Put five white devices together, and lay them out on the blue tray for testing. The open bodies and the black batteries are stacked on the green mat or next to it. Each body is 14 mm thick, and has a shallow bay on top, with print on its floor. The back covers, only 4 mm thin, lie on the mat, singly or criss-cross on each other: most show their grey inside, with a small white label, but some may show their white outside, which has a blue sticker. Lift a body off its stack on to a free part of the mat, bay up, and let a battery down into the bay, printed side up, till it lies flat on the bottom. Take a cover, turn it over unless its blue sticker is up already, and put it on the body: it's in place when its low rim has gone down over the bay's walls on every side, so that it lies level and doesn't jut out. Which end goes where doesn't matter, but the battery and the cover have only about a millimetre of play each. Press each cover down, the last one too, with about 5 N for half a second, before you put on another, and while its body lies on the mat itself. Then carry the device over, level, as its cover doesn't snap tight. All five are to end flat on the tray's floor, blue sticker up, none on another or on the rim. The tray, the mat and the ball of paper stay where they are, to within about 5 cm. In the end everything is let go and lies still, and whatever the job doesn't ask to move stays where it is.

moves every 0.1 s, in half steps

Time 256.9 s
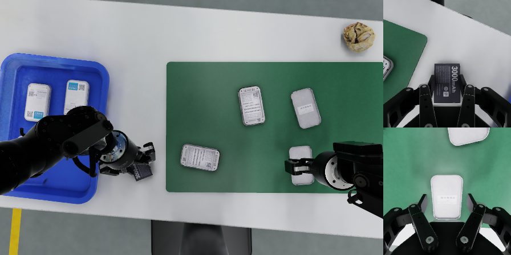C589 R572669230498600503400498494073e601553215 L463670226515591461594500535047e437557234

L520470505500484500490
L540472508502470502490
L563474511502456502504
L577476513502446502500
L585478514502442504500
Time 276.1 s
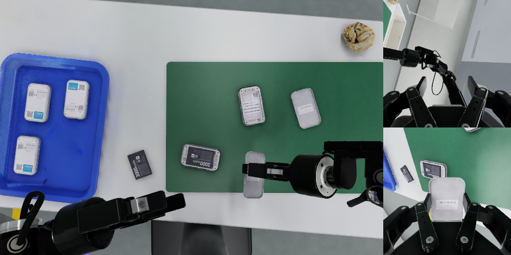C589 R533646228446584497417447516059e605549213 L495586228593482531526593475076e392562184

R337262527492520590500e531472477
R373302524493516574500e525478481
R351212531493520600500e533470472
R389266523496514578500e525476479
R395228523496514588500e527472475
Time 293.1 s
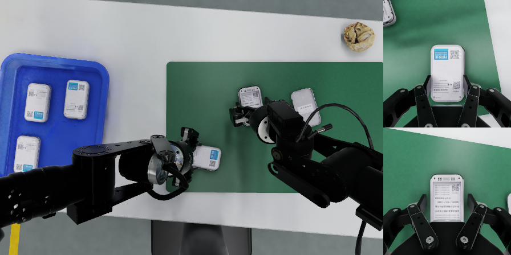C589 R538673269491589544401497485072e575569219 L502670233533594494519499598061e440565230

R500500500500500498475 L500502496500502500512
R502500500500500500483 L498502496500502500509
R502500500500500500491 Le494506496
R502500498500500500491
R502500498500500500492
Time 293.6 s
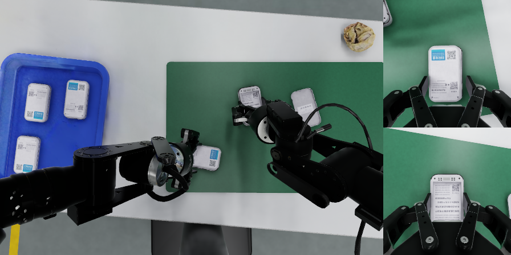C589 R538673269491589544401498485059e575569219 L502670232533594494521499598070e440566230

L500498504
R502496498 L506506502
R502494500 L516514499
R502494500 L522520497
R500482502 L522518495
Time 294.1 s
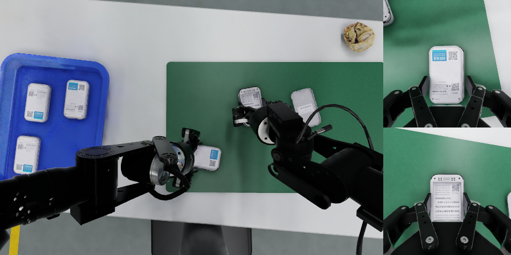C589 R538673269491589544401498484059e576569219 L502671233533594494520499598070e440567229

R500472504 L518512495
R500462506 L514508497
R498458508 L510504498
R498456508 L508502498
R498460506 L506500498e500510492
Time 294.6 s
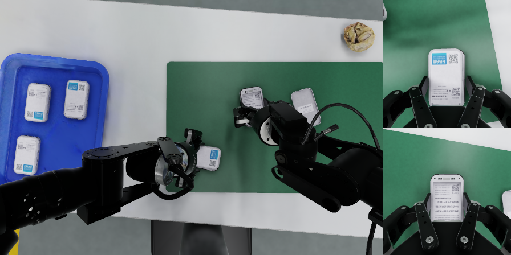C589 R538669268491589544401498484059e579566220 L504673232533594494520499598070e442568228

R498468506 L506500498e498510492
R498476506e507478514
R498482506e503482512
R498488508
R500490508 L496500502500498502484
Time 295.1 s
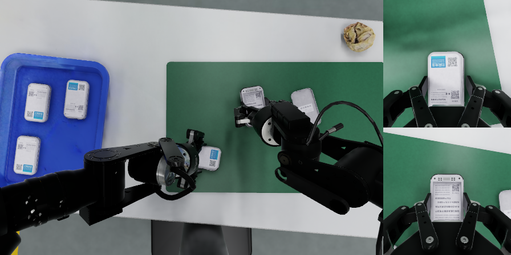C589 R538666268491590544401498484059e580564221 L505673232533594494520499598068e442569227

R500492508 L496500502500498502484
R500494506 L496500502500498502489
R498496504 L496500502500500500495
L498500500500500500495
L498500500500500500495
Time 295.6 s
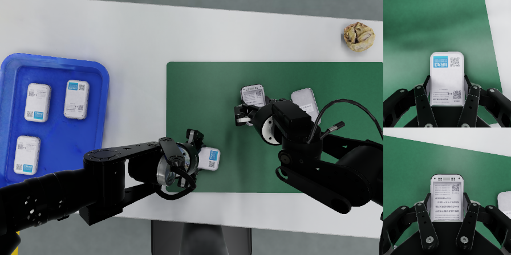C589 R538665269491589544401498485059e580563222 L505673232533594494520499598060e441570227

L498500500500500500514
L500500500500500500508
hold
hold
hold
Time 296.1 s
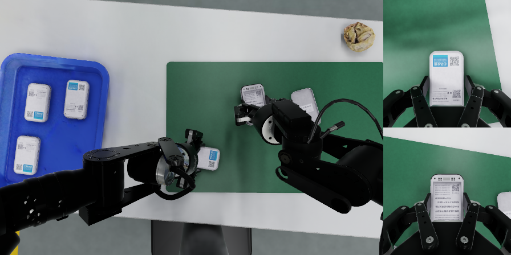C589 R538665270491589544401498485059e580563222 L504673232533594494519500598068e441569227

hold
hold
R502502496 L502496500
L502494500
L504490500
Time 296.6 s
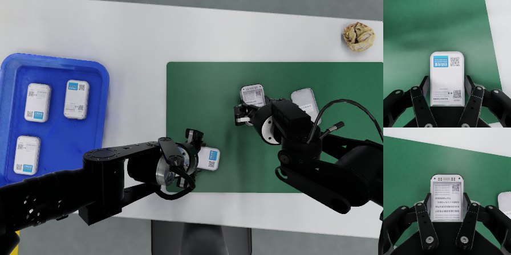C589 R538665269491589544401498485059e580563222 L505672232533594494520499598068e441569227

L506486500
L506484502
L508482504
L506482504
L506484504
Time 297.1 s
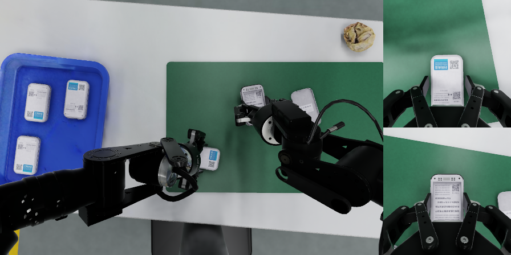C589 R538665269491589544401498485059e580563222 L506671232533594494520499598068e441568228

Re492492508 L506484504
Re492490508 L506486504
L506488504
R494498506 L504488504
R494498504 L504490504
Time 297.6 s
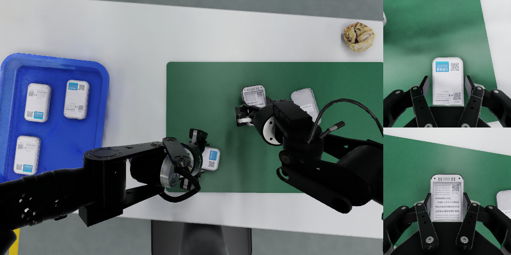C589 R539666269491589544401498485059e580562222 L507669232533594494520499598068e441567229

R494498504 L504490504
R498500502 L502492504
L500494504
L500496502500500500470
L498498502500500500470
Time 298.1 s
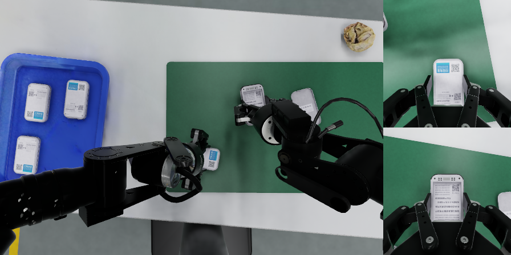C589 R538665269491589544401498485059e579562223 L508668232533594494520499598051e441567229

L498498502500498500480
hold
hold
hold
R502502496
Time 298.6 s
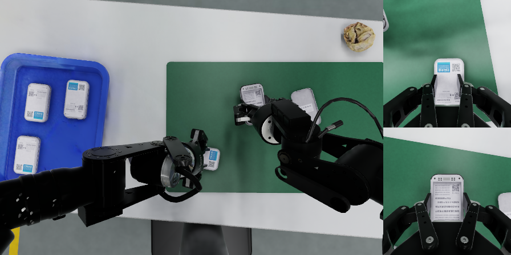C589 R538665270491589545401497484059e579562223 L507667233533594494520499598039e441567229

R504502498 L498504498
L498504496
L498506494
L496508494
Re492490508 L496508492
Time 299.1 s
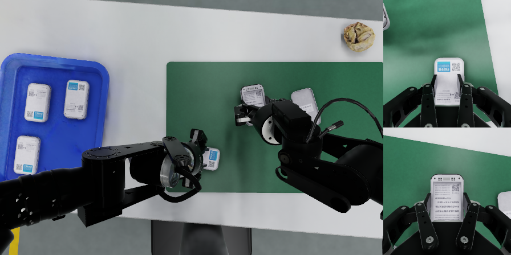C589 R538666269491589544401498485059e579562223 L507668233533594494519499598039e441567229

Re492490508 L496508492
L496508492
R494496506 L494510492
R494496504 L494508492
R494496502 L496508492
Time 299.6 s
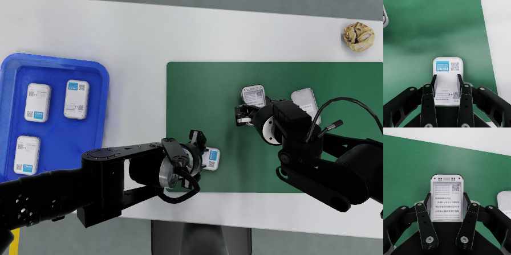C589 R538666269491589544401498485059e578561224 L507668232533594494519499598039e440567229

R496498502 L496506494
L498506494
L498504496
L498504496
L498504496
